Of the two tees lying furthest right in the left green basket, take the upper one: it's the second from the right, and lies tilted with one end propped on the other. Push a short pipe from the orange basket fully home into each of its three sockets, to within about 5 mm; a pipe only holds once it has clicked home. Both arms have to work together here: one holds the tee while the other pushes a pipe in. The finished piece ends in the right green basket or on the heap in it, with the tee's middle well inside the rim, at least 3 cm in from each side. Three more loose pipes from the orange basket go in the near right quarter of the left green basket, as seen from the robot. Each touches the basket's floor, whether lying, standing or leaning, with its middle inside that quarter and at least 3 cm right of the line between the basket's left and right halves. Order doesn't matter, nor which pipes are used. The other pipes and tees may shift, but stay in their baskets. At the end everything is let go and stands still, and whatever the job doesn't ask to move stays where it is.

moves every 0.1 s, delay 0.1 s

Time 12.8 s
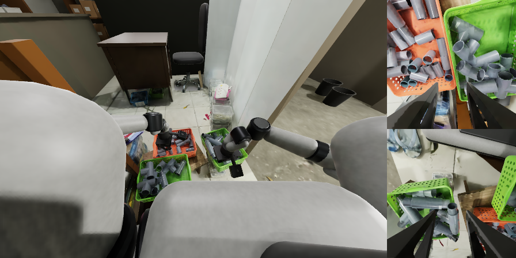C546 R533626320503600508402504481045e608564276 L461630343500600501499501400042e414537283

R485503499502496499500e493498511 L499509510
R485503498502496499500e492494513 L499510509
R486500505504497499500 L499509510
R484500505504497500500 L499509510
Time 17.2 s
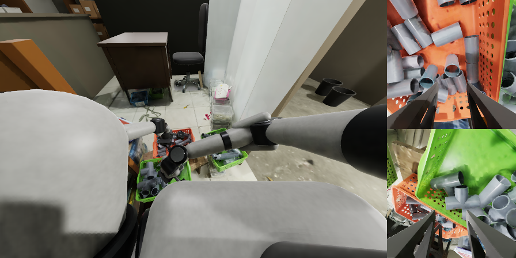C546 R472643317504590543427532439045e551561309 L457652361501600501499501400042e423555293

R486502498501496500500
R490502496
R494505498e491496500
R496508500500499500500e491496500
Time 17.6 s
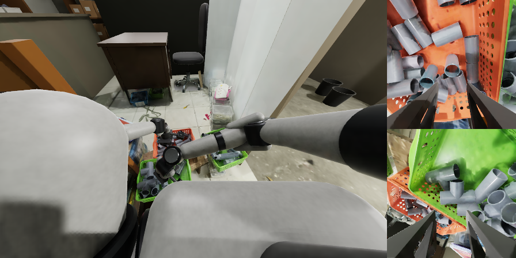C546 R468643317502589545430533437045e547561309 L457652361501600501499501400042e423555293

R496507502
R495505501
R495505500500499501500
R496506500
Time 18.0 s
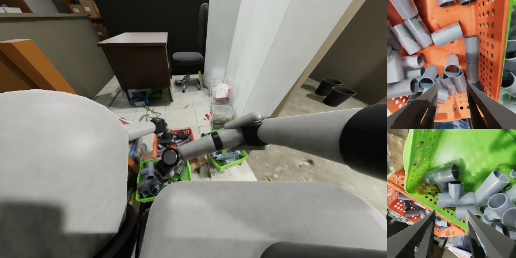C546 R467646318503589545430534437045e545561309 L457652361501600501499501400042e423555293

R496506499
R496505499
R497505499
R497505499
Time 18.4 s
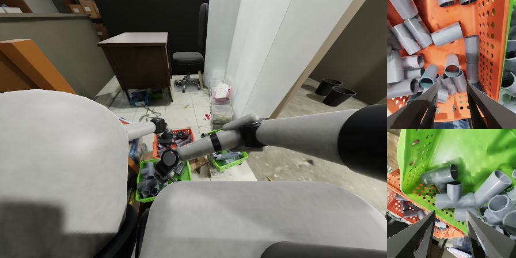C546 R466648318503589546430534437045e543562308 L457652361501600501499501400042e423555293

R497505499500499500500
R496505499
R496504499
R497504498
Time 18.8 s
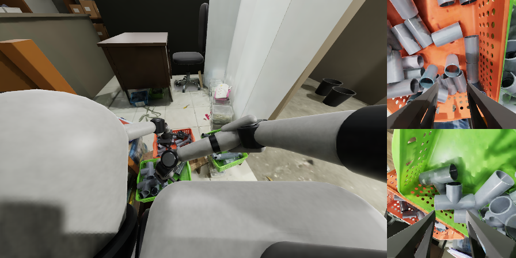C546 R466650319503589546430535437045e542562308 L457652361501600501499501400042e423555293

R497505498500498501500
R497505499
R497505499
R497503499
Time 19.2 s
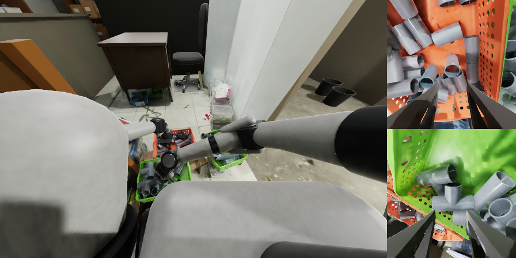C546 R465652319502589546431535437045e542563307 L457652361501600501499501400042e423555293

R498501498
R498500498
R498501498
R498501498
R498501498
